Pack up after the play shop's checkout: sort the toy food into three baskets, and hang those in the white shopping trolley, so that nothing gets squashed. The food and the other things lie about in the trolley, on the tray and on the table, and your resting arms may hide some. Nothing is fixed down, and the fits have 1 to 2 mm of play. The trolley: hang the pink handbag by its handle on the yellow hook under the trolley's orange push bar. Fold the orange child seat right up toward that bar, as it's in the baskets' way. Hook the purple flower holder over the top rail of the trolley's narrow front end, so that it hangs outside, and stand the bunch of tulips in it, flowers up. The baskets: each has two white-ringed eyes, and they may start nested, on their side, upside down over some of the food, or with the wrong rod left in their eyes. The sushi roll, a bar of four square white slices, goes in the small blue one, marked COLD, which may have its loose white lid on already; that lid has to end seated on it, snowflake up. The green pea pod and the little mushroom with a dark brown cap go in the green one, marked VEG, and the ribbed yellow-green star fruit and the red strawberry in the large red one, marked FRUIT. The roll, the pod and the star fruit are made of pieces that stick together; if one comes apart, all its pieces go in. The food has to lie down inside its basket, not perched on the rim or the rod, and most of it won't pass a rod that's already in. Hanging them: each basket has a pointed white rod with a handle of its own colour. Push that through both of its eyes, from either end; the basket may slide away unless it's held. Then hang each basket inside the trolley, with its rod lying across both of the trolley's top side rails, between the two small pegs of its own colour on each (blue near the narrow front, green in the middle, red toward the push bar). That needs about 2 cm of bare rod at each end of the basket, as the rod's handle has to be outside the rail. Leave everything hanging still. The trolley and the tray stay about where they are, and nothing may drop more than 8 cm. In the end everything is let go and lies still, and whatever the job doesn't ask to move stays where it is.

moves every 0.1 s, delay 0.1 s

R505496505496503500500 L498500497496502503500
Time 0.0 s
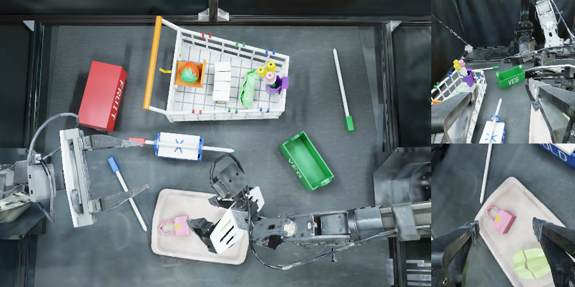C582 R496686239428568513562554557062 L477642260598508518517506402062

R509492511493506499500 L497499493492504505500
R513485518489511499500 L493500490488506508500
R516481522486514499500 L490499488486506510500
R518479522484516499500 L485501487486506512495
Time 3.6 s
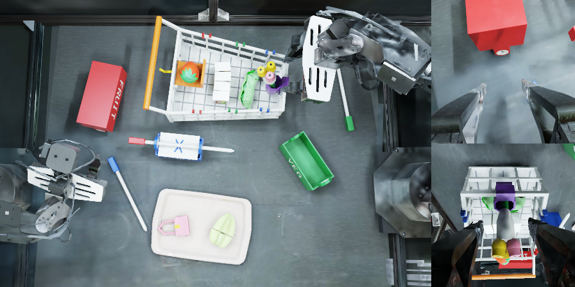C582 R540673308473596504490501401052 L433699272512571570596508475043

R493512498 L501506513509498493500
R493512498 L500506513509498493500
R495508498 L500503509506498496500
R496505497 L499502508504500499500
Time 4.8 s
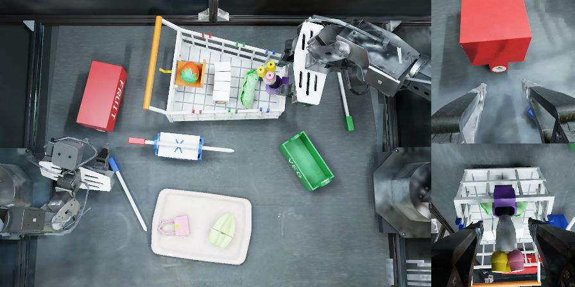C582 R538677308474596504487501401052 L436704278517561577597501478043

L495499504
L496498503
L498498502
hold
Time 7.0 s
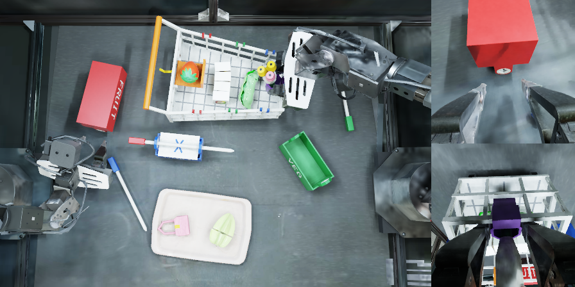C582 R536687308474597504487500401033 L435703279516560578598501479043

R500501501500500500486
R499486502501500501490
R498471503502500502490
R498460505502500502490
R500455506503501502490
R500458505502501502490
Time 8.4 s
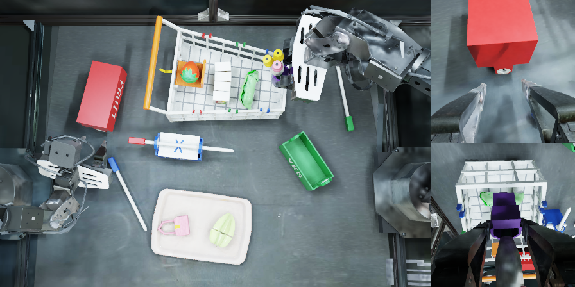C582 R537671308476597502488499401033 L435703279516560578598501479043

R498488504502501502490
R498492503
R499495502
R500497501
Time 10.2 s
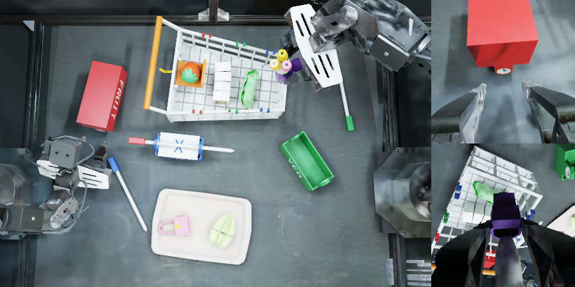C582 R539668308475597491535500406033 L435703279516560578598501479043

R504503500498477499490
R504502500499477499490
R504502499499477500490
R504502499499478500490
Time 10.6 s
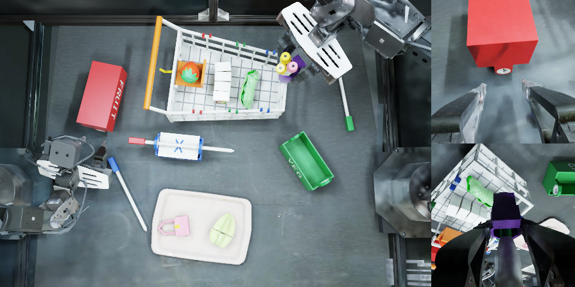C582 R540667308479597484558499418033 L435703279516560578598501479043

R504502500498478500490
R505503501499478499490
R505503501499478499490
R505503500499477499490
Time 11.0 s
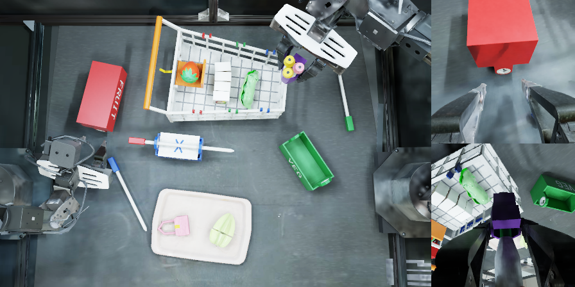C582 R541667307485596478581499441033 L435703279516560578598501479043

R505502499498477500490
R504502499499477500490
R503502499499477499490
R503502498499476499490
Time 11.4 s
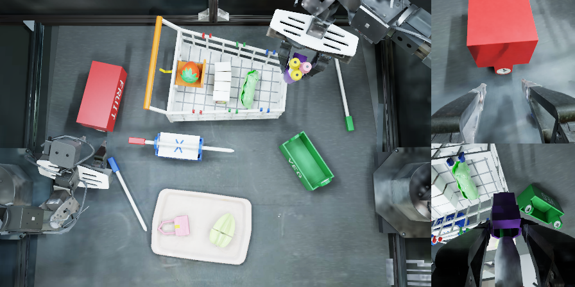C582 R543667307491596474594500466033 L435703279516560578598501479043

R503503496499476499490
R502502496499476500490
R502503497498476499490
R503502497498476499490
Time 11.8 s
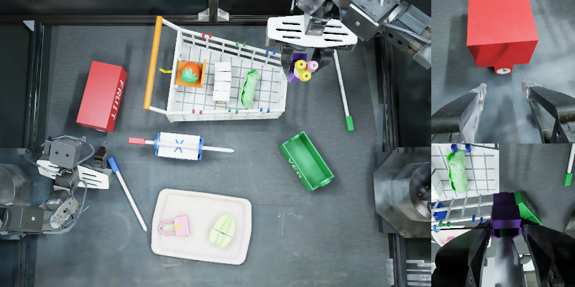C582 R545667307499596472600499494033 L435703279516560578598501479043

R503502497499476500490
R503502497499476500490
R502503497499476499490
R502502498499476499490
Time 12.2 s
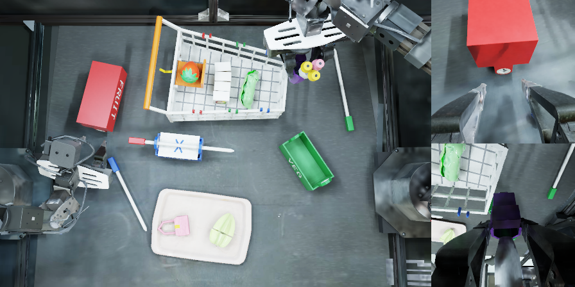C582 R546667307507596472597500523033 L435703279516560578598501479043

R503503497499476499490
R503503497499476499490
R503503498499477500490
R502503498499476500490
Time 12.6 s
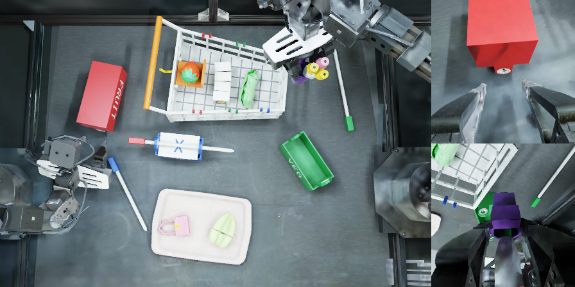C582 R548667307515596475587499550033 L435703279516560578598501479043

R504502497499477499490
R505502495499478499490
R504502495499484499490
R504503495499483499490
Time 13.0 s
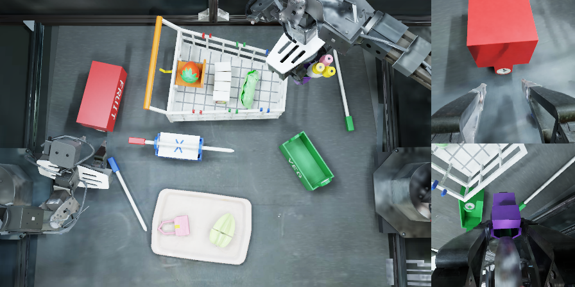C582 R549667307521596480571500571033 L435703279516560578598501479043

R504503496500480500490
R503503496500477500490
R503503496500476500490
R502503496499476500490
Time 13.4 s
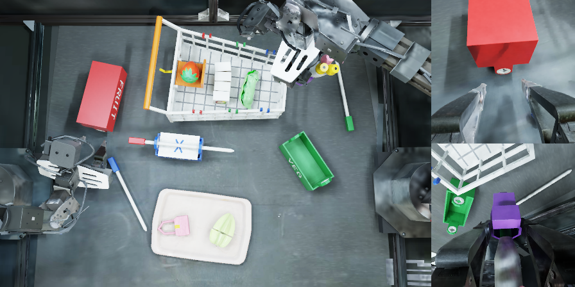C582 R550668307525596485552500586033 L435703279516560578598501479043

R502502497500476500490
R501501497500477500490
R501501497500478500490
R501501497500486500490
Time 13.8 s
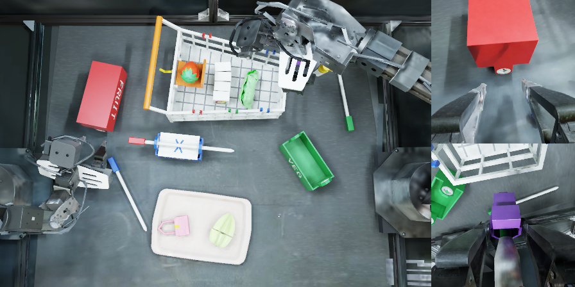C582 R551668307528596493526500597033 L435703279516560578598501479043

R501501496500494499490
R502501496
R502501496
R502501496
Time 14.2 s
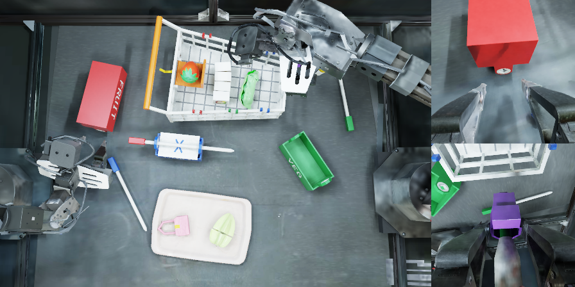C582 R550668307528596496519499598033 L435703279516560578598501479043

R502501496
R501501497
R500501497
hold
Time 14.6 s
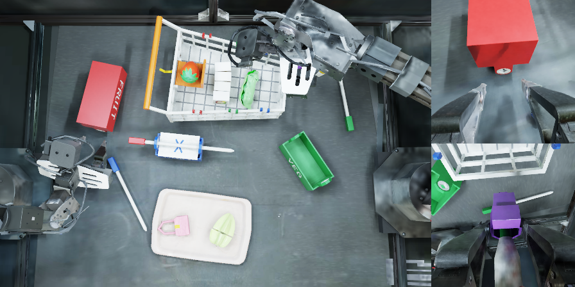C582 R551669307529596495518499598033 L435703279516560578598501479043

hold
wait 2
R500514500499498500490 L503506509500499499500
R500527500499497500490 L505513518
R498531500500497501490 L507514520500500499500
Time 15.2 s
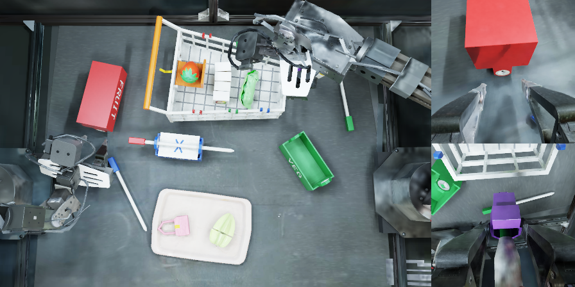C582 R551671306529596496516500599033 L436704281517560578598500479043

R497532499 L510512516500501499500
R496528500 L508509510
R495525500 L506507506
R497522500 L505504503
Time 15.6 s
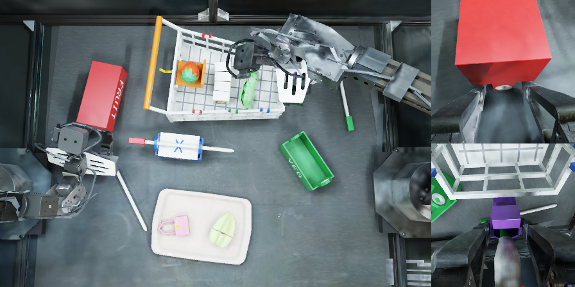C582 R550679306527596497513500599033 L437708287517560579598500479043

R499520500 L505502502
R501519500 L501502501499500500468
R502519501499502500490 L497502500499500501468
R501513501500502501490 L497502500500500501482
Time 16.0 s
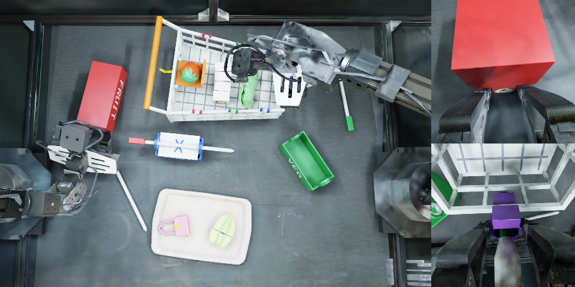C582 R549684306527596497512500599033 L438709288517560578598500479027

R501508502500502502490 L499501500500500500487
R501506502 L499501500500500500488
R502504502 L499501500500500500488
R501502502501502501524 L503490498500500499490
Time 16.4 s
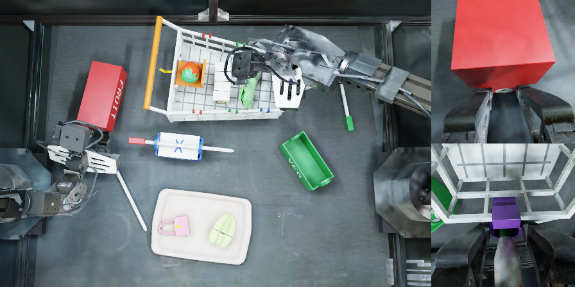C582 R549687306525597497512500599033 L438709288517560578598499479024

R501502502501501500524 L506479497500500497490
R500501502501501500517 L505471497500500497490
L501469498500500499490
L500475499
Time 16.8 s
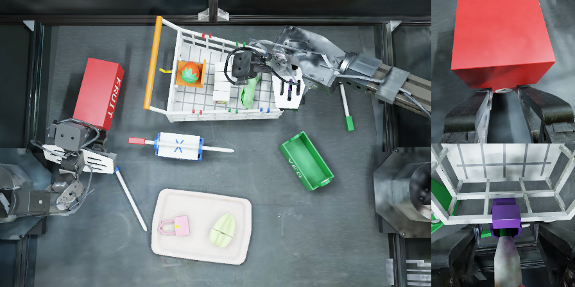C582 R549687306525597497512500599055 L437703288517560579598500479024

L500480499500500500490
R498493501 L502488499
R497488501 L505493499
R494484502 L506496498
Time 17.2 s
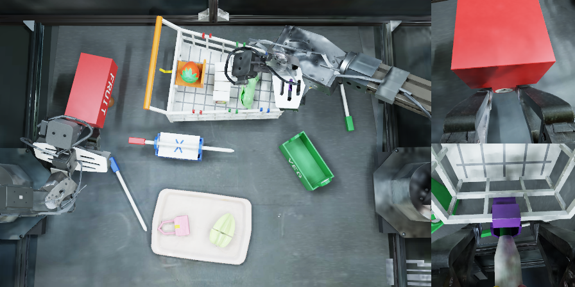C582 R549686306526597497513500599055 L435698288515560579598502480024

R493483503 L507496499
R493486502501500502500 L507496499
R494487502 L507496499
R494488501 L506496499
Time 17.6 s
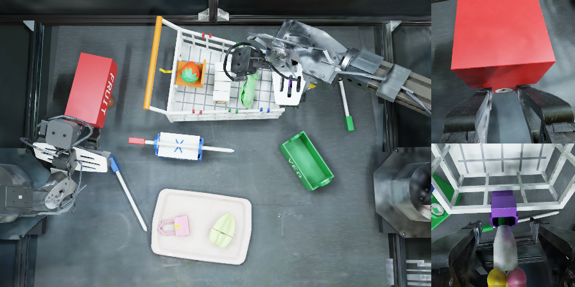C582 R549683306526596497514500599055 L435697288515560579598502480024

R494487501 L504497499
R494487501 L502499499
R495489500
R495492500
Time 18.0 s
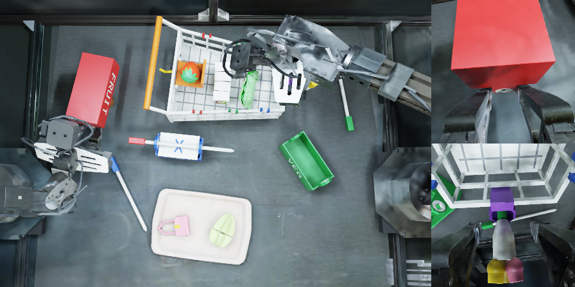C582 R548680306526596497514499599055 L436697288516560579598501479024

R495494500
R495496500
R495496500
R495496500
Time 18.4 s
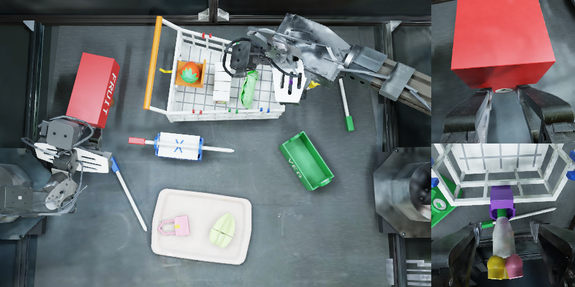C582 R548679306526596497514499599055 L436697288516560579598501479024

R496497500
R498498499
R498499499
hold
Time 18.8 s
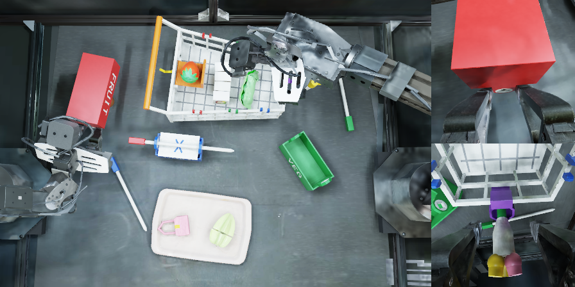C582 R547678307525597497514499599055 L437697288516560579598501479024

hold
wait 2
L500490493497496497490
L499481486495493495490
L502468474492489492490
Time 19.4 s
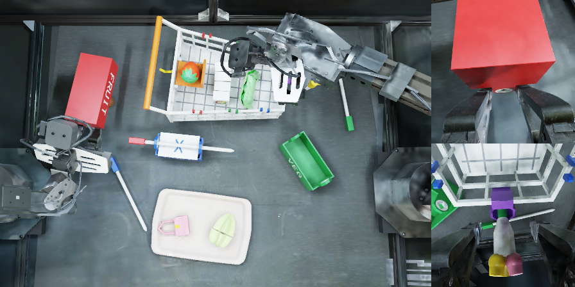C582 R547678306525597498514499599055 L436695286515561578598499482024

L505460467489486490490
L512459462487485489490
L518460461487484489490
L523468464488486491490
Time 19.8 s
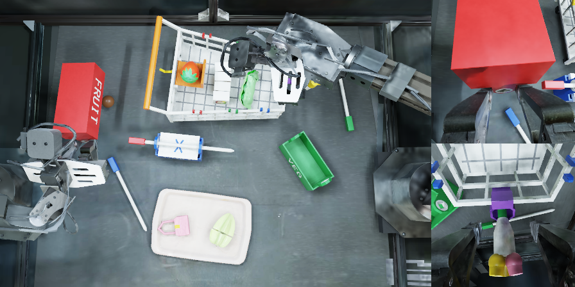C582 R547678306525597498514499599055 L439681276510568573599485500024

L526475468489488492490
L524481474491490494490
L527484476491490494490
L531485476490490493490
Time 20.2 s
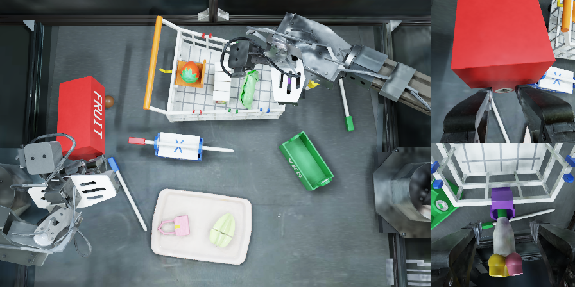C582 R547678306525597498514499599055 L447672265507576565596477517024

L532486478490491492490
L533487480490491492490
L535488480489491492490
L536489481489491492490
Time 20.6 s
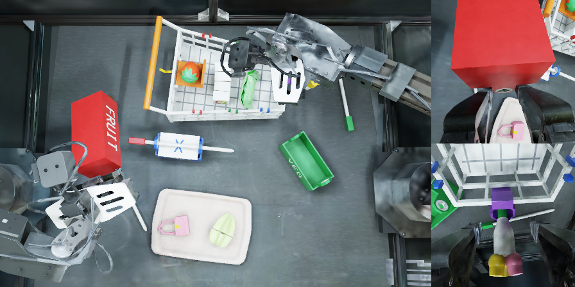C582 R547678306525597498514499599055 L458668257507582557591471531024

L537491482489491492490
L539493482489491492490
L540492483489492491490
L541493483488492491490
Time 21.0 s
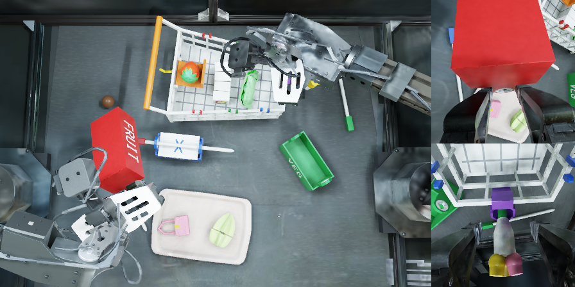C582 R547678306525597498514499599055 L470665251509588547584468544024

L542494483488492491490
L541494484488492491490
L542494485488493491490
L543495485487493490490
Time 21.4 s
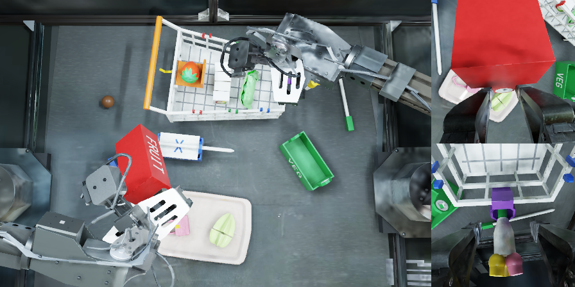C582 R547678306525597498514499599055 L484664245512593536576468556024

L543495486488493490490
L543495487487493490490
L544496487487493490490
L543496487487493490490
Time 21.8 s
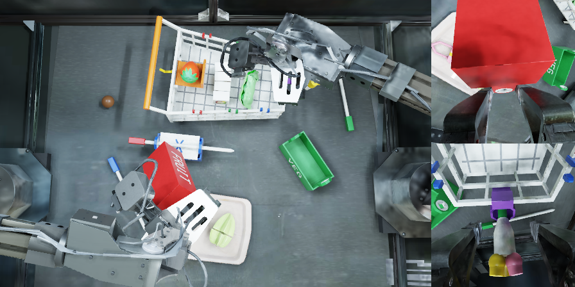C582 R547678306525597498514499599055 L497665239518595524569470566024

L543496487487494490490
L544495487486494490490
L544495488486494490490
L545496489486494489490
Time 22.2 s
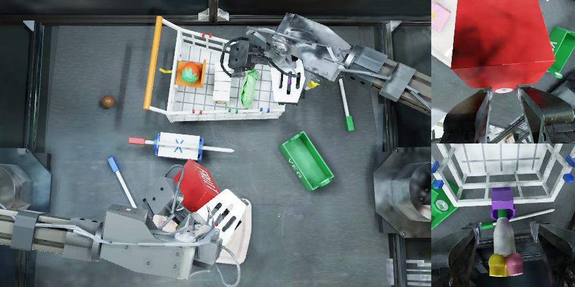C582 R547678306525597498514499599055 L511666235525596511561475575024

L545496489486494489490
L544495489486494489490
L545495490486495489490
L545496489485495489490
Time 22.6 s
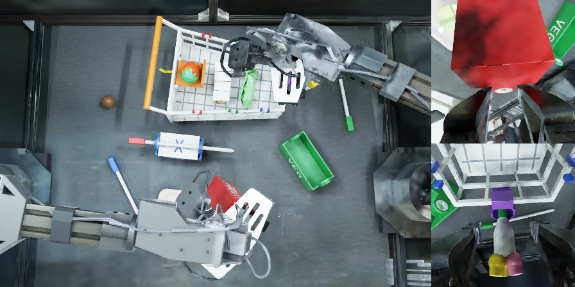C582 R547678306525597498514499599055 L523669231532595500555481582024

L545495490485495489490
L545496491485495489490
L545497491485496488490
L543496492485496488490
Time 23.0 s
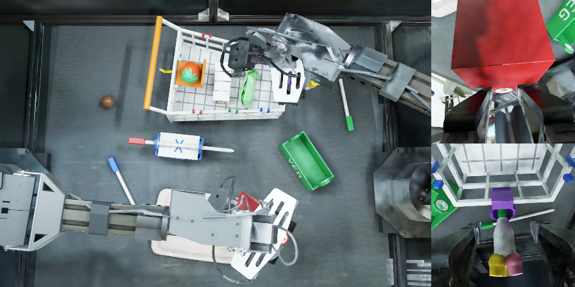C582 R547678306525597498514499599055 L539673227541590486549491587024

L534503494487496490490
L527511496489497492490
L517509498493498494490
L509512498496499496490
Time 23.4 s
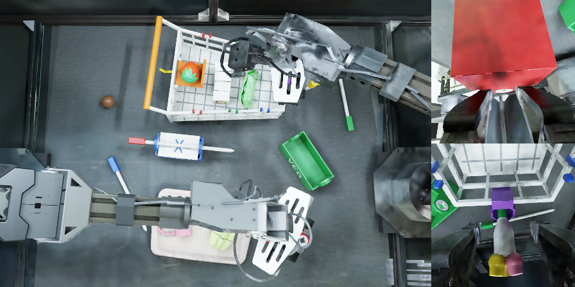C582 R547678306525597498514499599055 L549677225549584476545499589024

L504514498
L500515499
L498516499
L498516500
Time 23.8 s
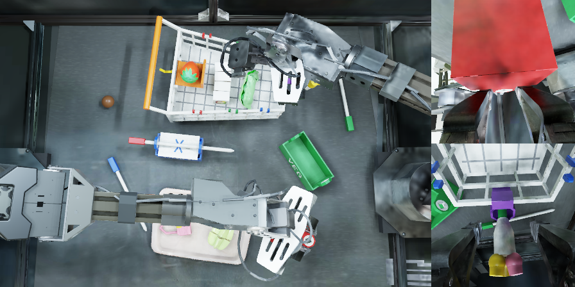C582 R547678306525597498514499599055 L552677225554581475545499590024

L499507497499500501516
L499500495499501500516
L499498495499501499512
L501490496
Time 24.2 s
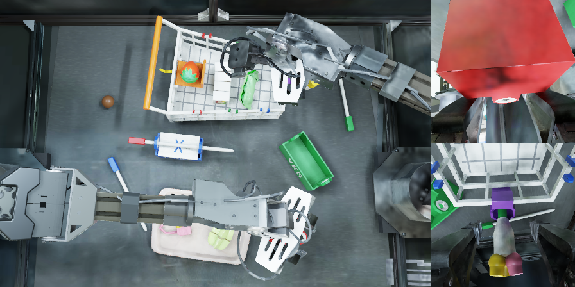C582 R547678306525597498514499599055 L551680224552582474545499589039

L501491498
L501491498
L495484503499499499500
L488476507
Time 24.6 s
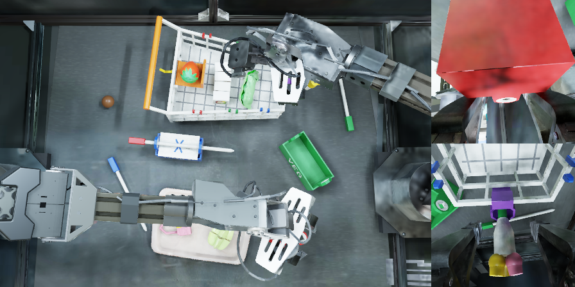C582 R547678306525597498514499599055 L551680224552581474545499589040

L486470507
L489464507499499497500
L494470507499499496500
L498477506499499496500
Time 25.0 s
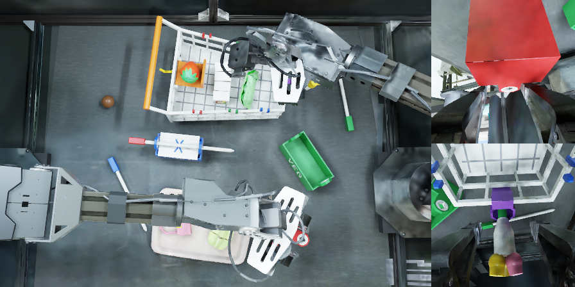C582 R547678306525597498514499599055 L547676225550582474546500589040

L501483504500499497500
L502483503500499497500
L502483504499499496500
L503484502499499497500
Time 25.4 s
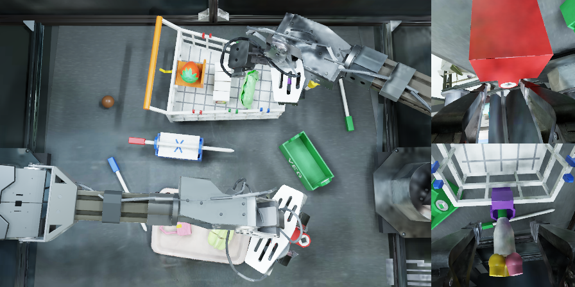C582 R547678306525597498514499599055 L546674225551582474546500589040

L502490503
L501496501
L501497500
L501497499
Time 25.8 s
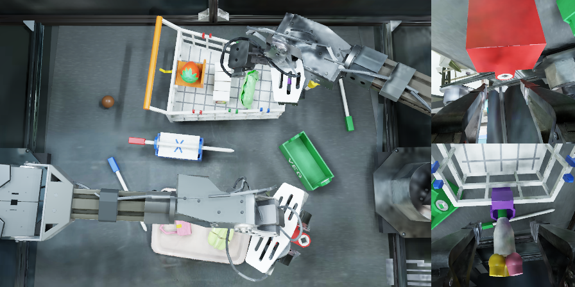C582 R547678306525597498514499599055 L546672226552581474545500589040

L501498500
hold
hold
hold
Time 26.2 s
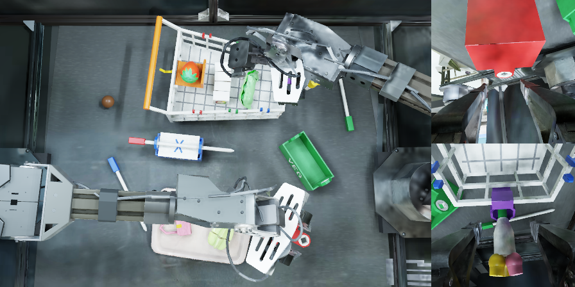C582 R547678306525597498514499599055 L546671226553581474545499589040

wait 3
R496488499501501503500 L488497504501500502500
R491474497503502507500 L476494508503500504500
R493468487505503510496 L465497510503500506500
R496468476506504512500 L459503511503499508500
R499472470505503512500 L457507512503499509500
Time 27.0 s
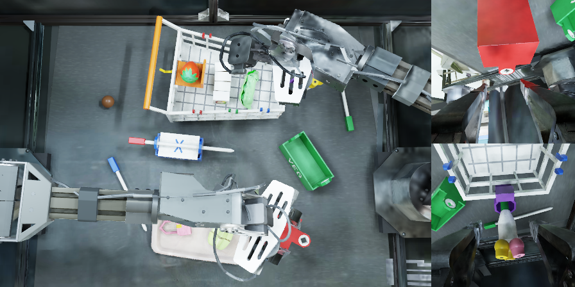C582 R545670304517599501516496599054 L539667228551583476545498589040

R504480465505503511500 L457509511504499509500
R508487463504504511500 L457511511504499510500
R509490461504504511500 L457511510503499509500
R507495472503503507500 L468511508502500508500
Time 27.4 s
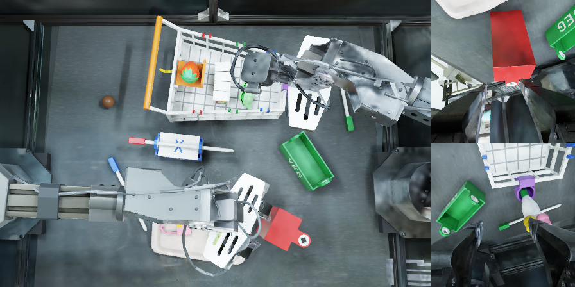C582 R546662292502600507522492597052 L525666231544587480544498590040

R507498471503503507494 L469512509503499508500
R509500468504504509494 L463514510503499509500
R510499462505503511500 L457513511503499509500
R507502473503501507500 L469514509503500508500
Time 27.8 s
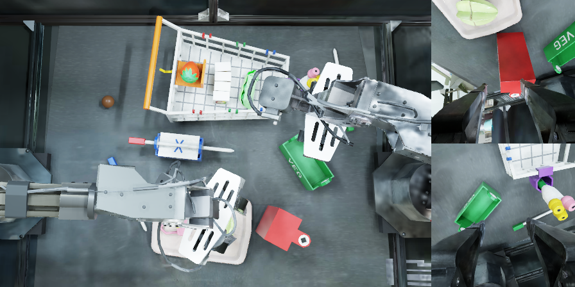C582 R548659281491599512527491596047 L514666234539591483543499590040

R506504473503502507500 L469515508503499508500
R507507469503504508500 L464516508503499510500
R507505461504503510500 L458515510503500510500
R505506471503501507500 L468516508502500509500
